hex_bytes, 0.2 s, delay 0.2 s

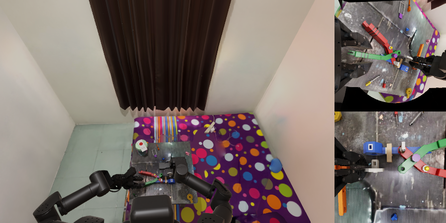R 85 1298 482, -4 100 2, -5 -2 100, 7. L -147 1249 402, 65 73 22, 44 -11 -89, 36. Camera 1335, 2 76 65, 100 -2 0

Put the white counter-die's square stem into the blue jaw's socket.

7F47F48227F97F87F8FFF7BA80A8227EE7318A5AAA
